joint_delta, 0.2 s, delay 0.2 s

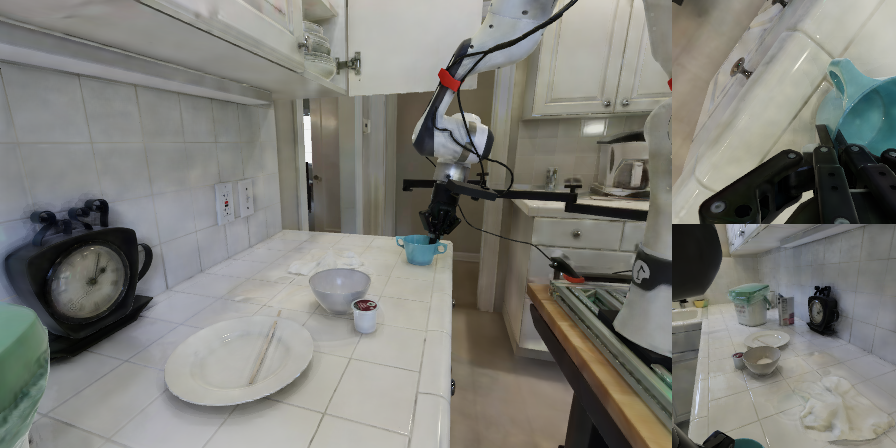R joints -11 16 -34 -140 46 148 -27, 348 -330 49, 20 13 -97, 82 52 24, 5. Camera 414 579 324, 22 -95 -24, -97 -22 -2

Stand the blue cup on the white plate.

R508478488494470494524495
